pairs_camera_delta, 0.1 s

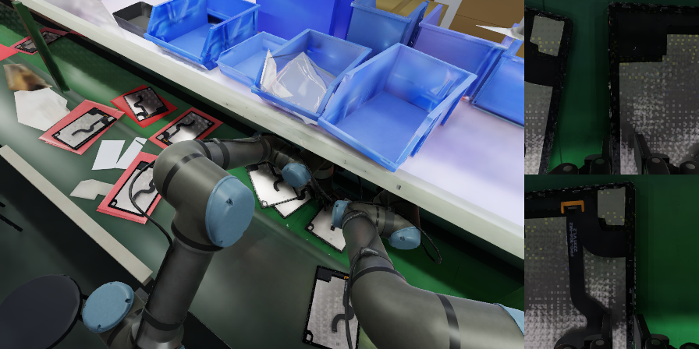R 335 183 1073, -18 49 85, 75 62 -20, 21. L 226 116 1127, 18 72 67, 76 33 -56, 22. Camera 975, 0 -62 -78

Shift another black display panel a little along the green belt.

R: position x=-5 y=-5 z=+2 rotation rx=+0.3 ry=-2.0 rz=-1.8 grip=-1 | L: position x=-2 y=+3 z=-2 rotation rx=-0.1 ry=-1.3 rz=-1.4
